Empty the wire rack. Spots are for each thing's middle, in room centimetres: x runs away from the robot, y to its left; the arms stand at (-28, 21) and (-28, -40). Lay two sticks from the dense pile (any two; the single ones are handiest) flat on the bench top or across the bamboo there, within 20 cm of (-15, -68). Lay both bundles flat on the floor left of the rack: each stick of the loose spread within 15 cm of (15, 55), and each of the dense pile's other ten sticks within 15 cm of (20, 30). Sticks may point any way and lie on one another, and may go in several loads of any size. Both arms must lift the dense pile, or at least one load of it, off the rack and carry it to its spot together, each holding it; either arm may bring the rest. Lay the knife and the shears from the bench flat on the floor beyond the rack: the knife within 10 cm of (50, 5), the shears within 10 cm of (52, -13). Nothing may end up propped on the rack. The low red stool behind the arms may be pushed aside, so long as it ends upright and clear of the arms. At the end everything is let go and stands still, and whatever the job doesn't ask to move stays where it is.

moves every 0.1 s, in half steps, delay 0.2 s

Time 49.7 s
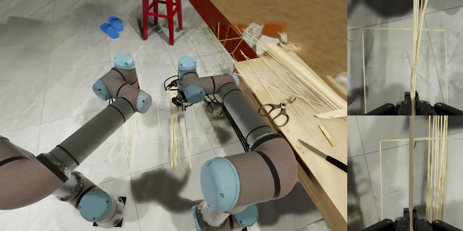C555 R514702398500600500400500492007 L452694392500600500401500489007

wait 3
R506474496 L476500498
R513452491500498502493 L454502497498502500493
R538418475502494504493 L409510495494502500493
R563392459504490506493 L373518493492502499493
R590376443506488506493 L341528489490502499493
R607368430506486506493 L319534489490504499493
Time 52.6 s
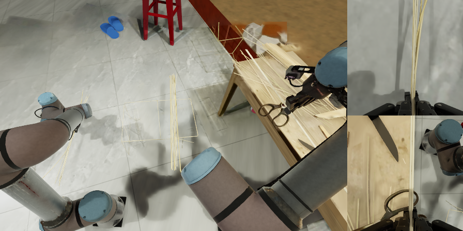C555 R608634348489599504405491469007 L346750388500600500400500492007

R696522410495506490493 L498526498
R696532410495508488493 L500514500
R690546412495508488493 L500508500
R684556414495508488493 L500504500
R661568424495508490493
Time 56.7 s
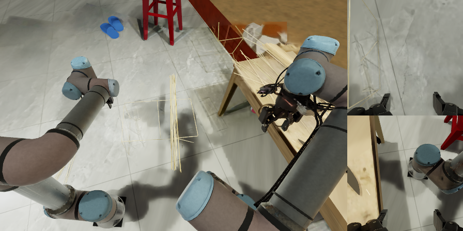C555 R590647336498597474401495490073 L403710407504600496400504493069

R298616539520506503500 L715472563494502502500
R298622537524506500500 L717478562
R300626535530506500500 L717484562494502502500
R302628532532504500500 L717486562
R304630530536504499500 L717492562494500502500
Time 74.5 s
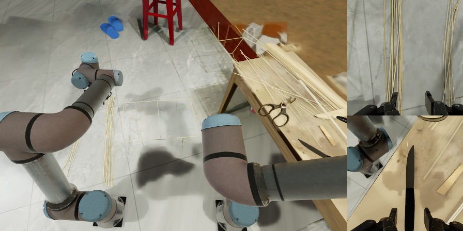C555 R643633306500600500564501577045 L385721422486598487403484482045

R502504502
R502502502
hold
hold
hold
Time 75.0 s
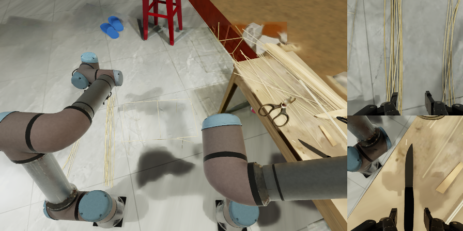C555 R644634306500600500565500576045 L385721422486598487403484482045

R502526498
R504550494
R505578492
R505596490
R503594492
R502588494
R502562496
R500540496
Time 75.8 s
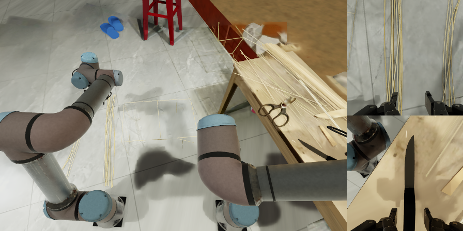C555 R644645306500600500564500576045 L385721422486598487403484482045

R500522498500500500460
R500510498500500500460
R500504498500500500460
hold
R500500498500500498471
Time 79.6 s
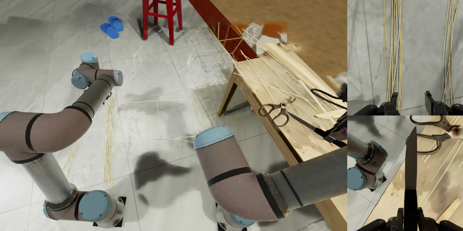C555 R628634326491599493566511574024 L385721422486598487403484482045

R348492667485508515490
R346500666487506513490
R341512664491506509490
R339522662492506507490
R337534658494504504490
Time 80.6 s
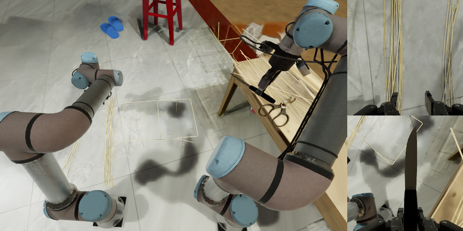C555 R583636375480597483569526568024 L385721422486598487403484482045

R337586636505502490490
R337594632505500490490
R339602630507500489490
R341608628507500489490
R345614624507500489490
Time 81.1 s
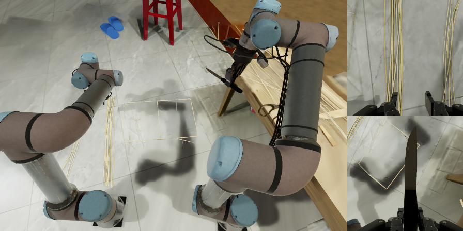C555 R559648396485598486570520568024 L385721422486598487403484482045

R348620621505500492490
R350626619505500492490
R354632617505500492490
R356638615505500492490
R358640613505500492490
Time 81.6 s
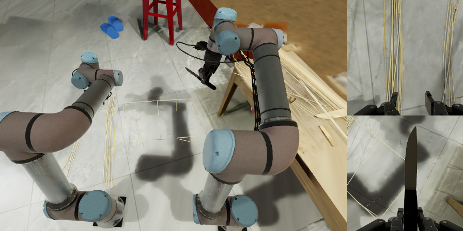C555 R537665415490599489571514569024 L385721422486598487403484482045

R362644610506500494490
R363648608506500494490
R367652606506500494490
R369656604504500494490
R373660601504498496490
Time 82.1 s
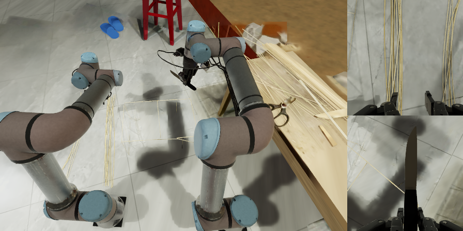C555 R516686432494600492572510569024 L385721422486598487403484482045

R375664599504498496490
R377668597504498496490
R381670595506498496490
R384676591506500496490
R390680588506500496490
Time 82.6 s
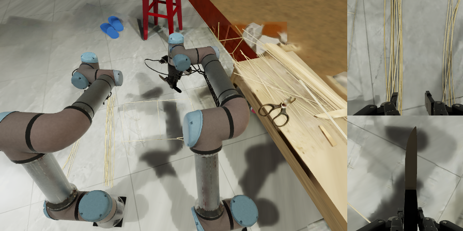C555 R497709447497600494571506570024 L385721422486598487403484482045

R401684577506500496490
R411688571506500496490
R434678553506500496490
R451666538
R470638522
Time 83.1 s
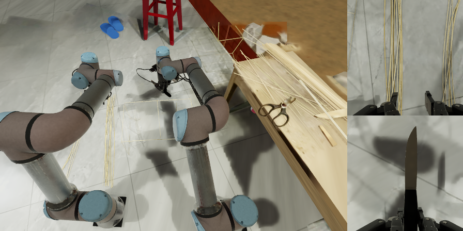C555 R481736460499600497571503570024 L385721422486598487403484482045

R483614511
R490578505
R496552500
R498532498
R498518498
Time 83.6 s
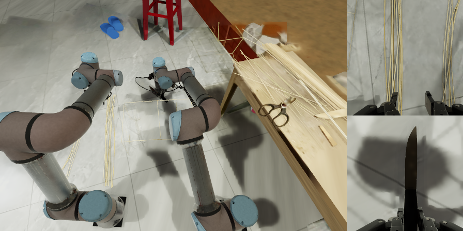C555 R477755464500600499571500570024 L385721422486598487403484482045

R498512498
R500508498
R500506498
hold
hold
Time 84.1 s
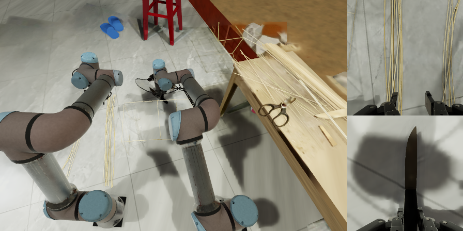C555 R477758464500600499571500570024 L385721422486598487403484482045

hold
hold
hold
R500496500502500500520
R500496500502500500520
R500492500502500500520
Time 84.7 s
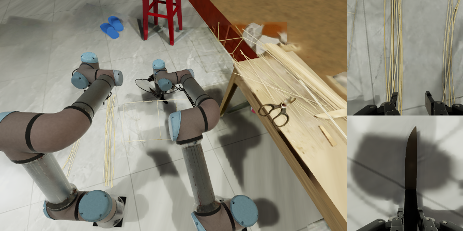C555 R477758464500600499571501570024 L385721422486598487403484482045

R498486502502500500520
R500462500502500500512
R502440500
R519404487500492500500
R536374473500486500500
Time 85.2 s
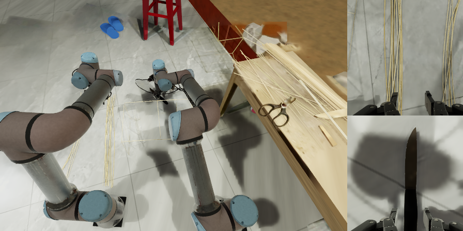C555 R477757464501600500571500570044 L385721422486598487403484482045

R563352455500478500500
R586342438498470498500
R603338422498464498500
R614336414498460498500
R622340407498458498500
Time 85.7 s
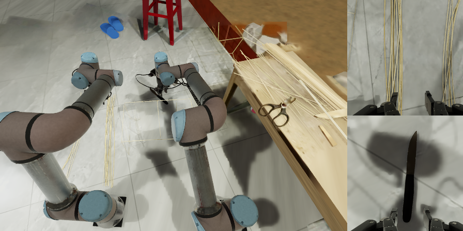C555 R483739459501600500565500576044 L385721422486598487403484482045

R627342403498456498500
R631346398500456496500
R633348398500454496500
R635352396500454496500
R635354396500454496500
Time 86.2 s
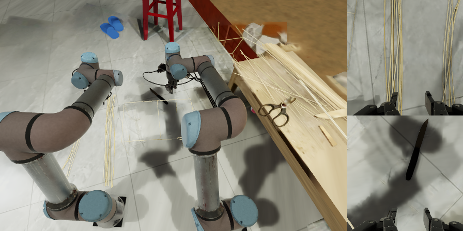C555 R501715445502600499547500588044 L385721422486598487403484482045

R637356394500454496500
R637356392500454496500
R639358392500454496500
R639360392500452496500
R640362390500452498500
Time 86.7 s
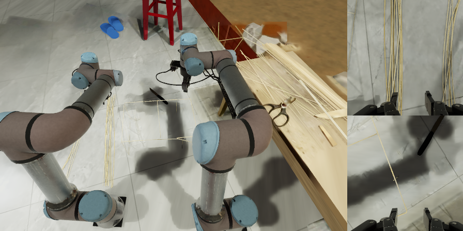C555 R521693430504600500524499597044 L385721422486598487403484482045

R640364390500452498500
R644368387500454498500
R646372387500454496500
R652378389500454496500
R657382392500452496500
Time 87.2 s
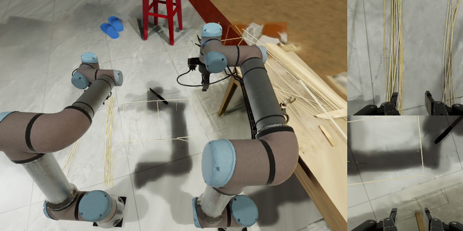C555 R542673414506600501500499600044 L385721422486598487403484482045

R663390394500452498500
R667394398500452498500
R673402399500452498500
R677408403500452498500
R682412407500454498500
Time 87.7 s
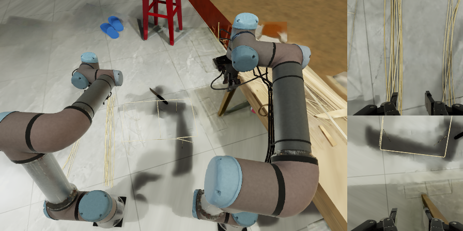C555 R566655398507600503475499597044 L385721422486598487403484482045

R686416408500454498500
R686422412500454498500
R686428414500456498500
R673436423500458498500
R659444430500462500500
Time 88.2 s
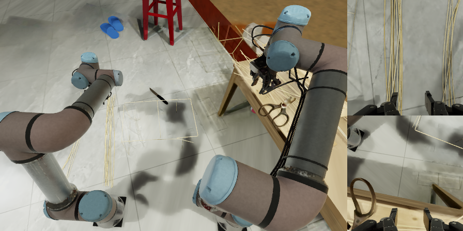C555 R593643385507600504452500588044 L385721422486598487403484482045

R634454442500468500500
R613462452500474500500
R578472466500482500500
R551484478500488500500
R527490488
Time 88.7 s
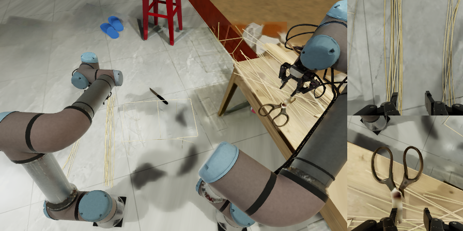C555 R616635375507600505437500577044 L385721422486598487403484482045

R514494495
R508496497
R504498500
hold
hold
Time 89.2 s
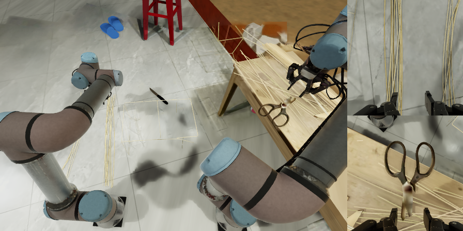C555 R621634373506600506434500575044 L385721422486598487403484482045

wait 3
R498526496
R498552494500502500500
R499580492
R499600490
R499598492
R500590494
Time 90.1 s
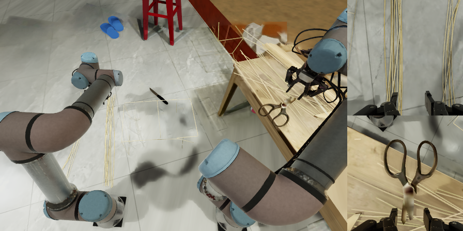C555 R621638373506600506434500575044 L385721422486598487403484482045

R500564496
R500542498
R500524498500502500460
R498512498500502500460
R498506498500502500460
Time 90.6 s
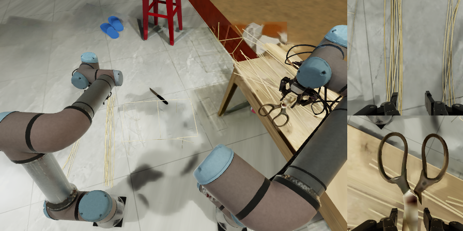C555 R621650372506600506434500575044 L385721422486598487403484482045

hold
R500502500500500500472
R500500500500500500476
R500500500500500500476
R500500500500500500476
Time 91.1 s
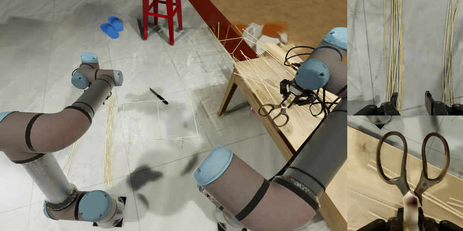C555 R621651372506600506435500576024 L385721422486598487403484482045

hold
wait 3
R500490500
R500480500
R500458500
R500440500
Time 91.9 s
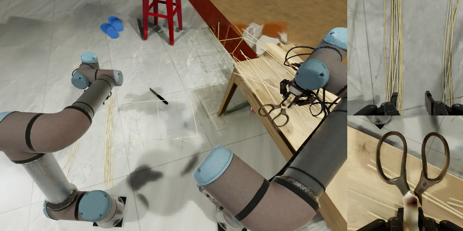C555 R621651372506600506435500576024 L385721422486598487403484482045

R500428500
R500422500
R500440502
R500458502
R500476502
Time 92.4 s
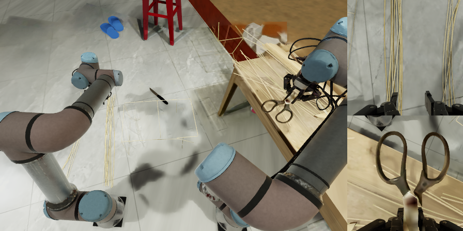C555 R621643371506600505435500576024 L385721422486598487403484482045

R500488500
R500494500
hold
hold
hold
